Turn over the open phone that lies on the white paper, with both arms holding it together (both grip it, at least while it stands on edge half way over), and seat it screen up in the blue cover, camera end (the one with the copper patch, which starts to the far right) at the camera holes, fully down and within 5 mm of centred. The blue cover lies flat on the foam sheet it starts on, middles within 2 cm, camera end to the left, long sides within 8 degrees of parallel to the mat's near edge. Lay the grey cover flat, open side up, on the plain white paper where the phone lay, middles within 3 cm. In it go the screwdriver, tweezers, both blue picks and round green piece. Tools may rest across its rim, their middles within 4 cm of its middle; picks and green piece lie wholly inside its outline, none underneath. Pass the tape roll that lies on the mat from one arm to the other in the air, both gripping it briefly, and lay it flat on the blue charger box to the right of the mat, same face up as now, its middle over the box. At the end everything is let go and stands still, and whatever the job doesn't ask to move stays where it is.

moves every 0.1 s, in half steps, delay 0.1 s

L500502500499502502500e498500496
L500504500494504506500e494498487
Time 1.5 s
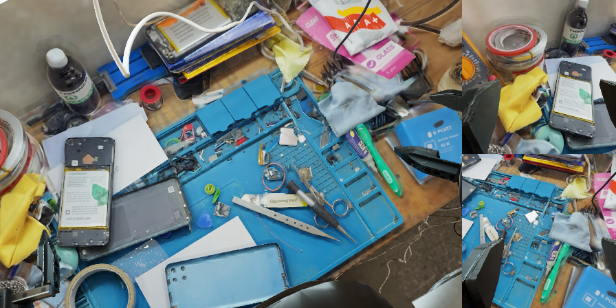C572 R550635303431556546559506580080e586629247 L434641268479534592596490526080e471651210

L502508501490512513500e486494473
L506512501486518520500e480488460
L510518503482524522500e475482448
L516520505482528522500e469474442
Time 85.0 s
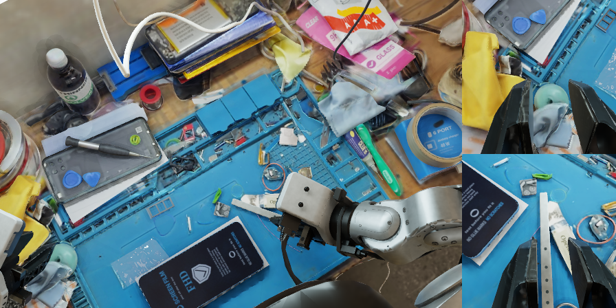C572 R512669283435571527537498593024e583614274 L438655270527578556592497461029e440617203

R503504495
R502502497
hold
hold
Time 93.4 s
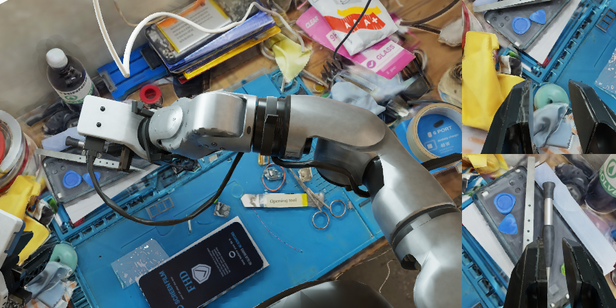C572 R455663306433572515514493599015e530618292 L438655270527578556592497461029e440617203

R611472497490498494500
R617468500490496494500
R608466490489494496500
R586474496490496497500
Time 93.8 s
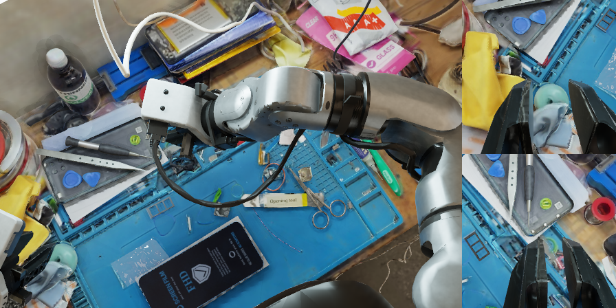C572 R477658309437577513514495599015e547614295 L438655270527578556592497461029e440617203

R552478487490496501500
R522486490492498502500
R511494497495500501500
R500496496
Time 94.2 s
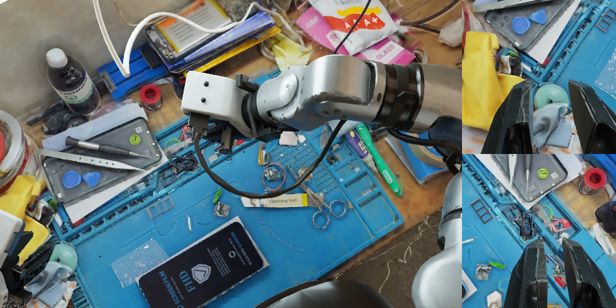C572 R486656308438578509512498599015e557610295 L438655270527578556592497461029e440617203

hold
hold
R501498503
hold
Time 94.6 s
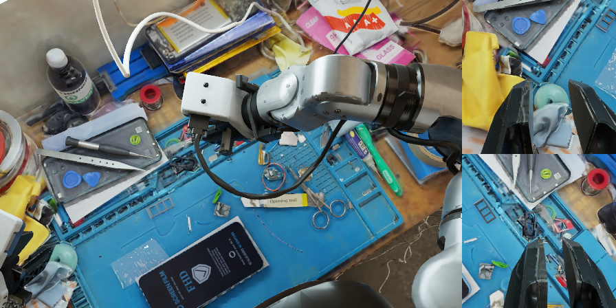C572 R486655307438578509512498599015e557610295 L438655270527578556592497461029e440617203

hold
hold
hold
hold
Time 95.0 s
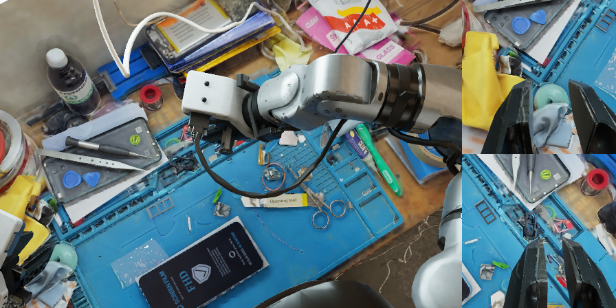C572 R486655307438578508512499599015e557611295 L438655270527578556592497461029e440617203

hold
hold
hold
hold
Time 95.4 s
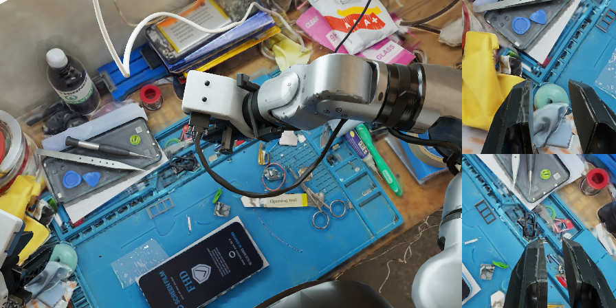C572 R486655308438578508512499599015e557611295 L438655270527578556592497461029e440617203

hold
hold
hold
hold
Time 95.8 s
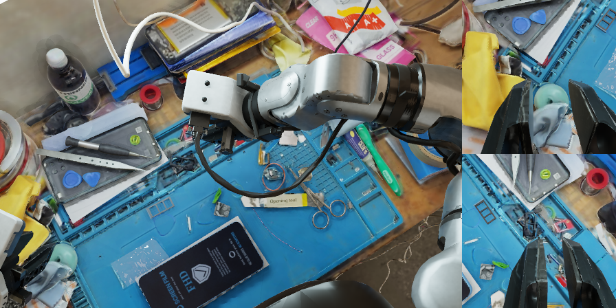C572 R486655308438578508512499599015e557611295 L438655270527578556592497461029e440617203

hold
hold
hold
hold
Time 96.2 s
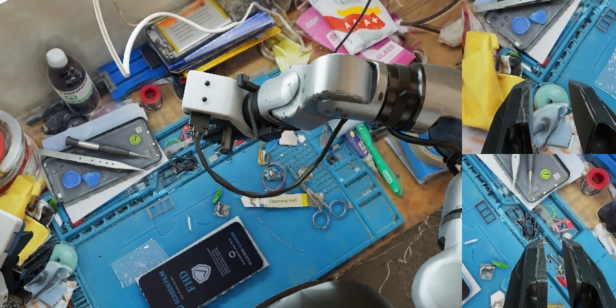C572 R486655308438578508512499599015e557611295 L438655270527578556592497461029e440617203

done
